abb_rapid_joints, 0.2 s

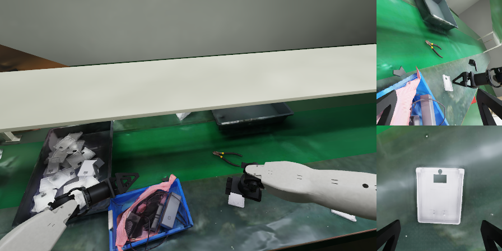R joints -61 -46 99 97 -138 -10 -59, 516 -159 67, 17 0 -99, -26 -96 -4, 89. L joints -14 57 -12 -105 91 23 20, 506 266 218, 61 -75 -26, -32 -54 78, 89. Torso joints -222. Base. Camera 156 60 826, 71 0 -70, -1 -100 0
T_ROB_R: MoveAbsJ [-60.9,-46.1,98.9,97.1,-138.3,-9.7,-58.9], vmax, fine, tool0;
T_ROB_R: g_MoveTo 88.6;
T_ROB_L: MoveAbsJ [-13.5,56.5,-12.3,-104.9,91.1,22.7,20.0], vmax, fine, tool0;
T_ROB_L: g_MoveTo 89.1;
Set_torso [-222.0];
Set_base [0.0,0.0,0.0];

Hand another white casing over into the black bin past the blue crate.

T_ROB_R: MoveAbsJ [-62.6,-42.9,101.4,94.3,-139.1,-8.2,-59.1], vmax, fine, tool0;
T_ROB_R: g_MoveTo 89.6;
T_ROB_L: MoveAbsJ [-13.2,56.2,-12.3,-104.6,90.7,22.6,20.3], vmax, fine, tool0;
T_ROB_L: g_MoveTo 90.0;
Set_torso [-212.1];
Set_base [0.0,0.0,0.1];
